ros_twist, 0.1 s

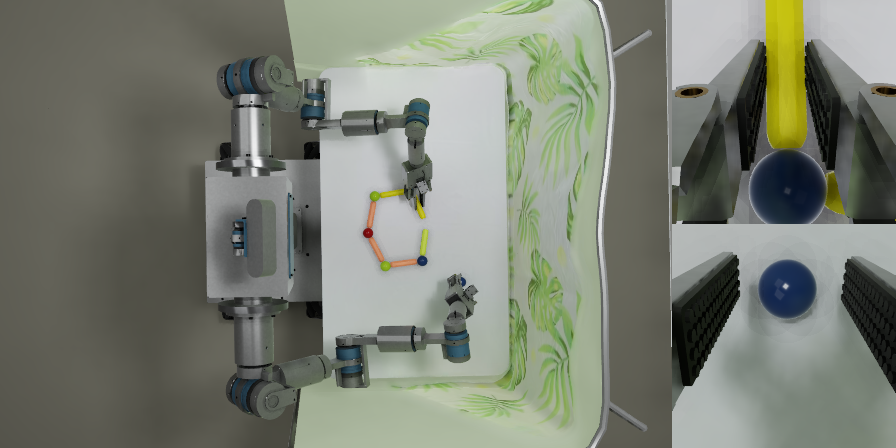R 607 -167 58, 28 21 -94, 59 -81 0, 47. L 474 87 24, 14 -53 -84, -93 -37 7, 18. Camera 163 26 1991, 2 0 -100, 100 -2 2

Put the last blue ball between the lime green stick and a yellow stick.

right_twist: {linear: {x: 0.001, y: 0.001, z: -0.058}, angular: {x: 0.00, y: 0.00, z: 0.00}}
right_gripper: {position: 0.049}
left_twist: {linear: {x: 0.000, y: 0.000, z: 0.000}, angular: {x: 0.00, y: 0.00, z: 0.00}}
left_gripper: {position: 0.012}
